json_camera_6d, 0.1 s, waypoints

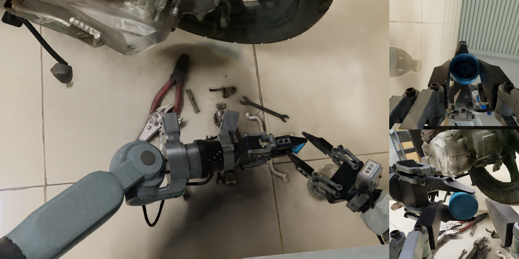R 189 29 988, -76 -62 19, 64 -66 39, 50. L 188 27 988, 97 -14 19, 12 -42 -90, 30. Camera 1202, 0 -28 -96
{"right": {"position": [0.189, 0.029, 0.988], "rotation": [0.117, -0.417, -0.901, 0.640, -0.662, 0.389], "gripper": 0.050}, "left": {"position": [0.188, 0.027, 0.988], "rotation": [-0.200, -0.898, 0.391, 0.115, -0.418, -0.901], "gripper": 0.030}}

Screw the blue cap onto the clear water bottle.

{"right": {"position": [0.187, 0.028, 0.987], "rotation": [0.116, -0.408, -0.905, 0.642, -0.664, 0.382], "gripper": 0.008}, "left": {"position": [0.187, 0.026, 0.988], "rotation": [-0.200, -0.899, 0.389, 0.116, -0.416, -0.902], "gripper": 0.000}}
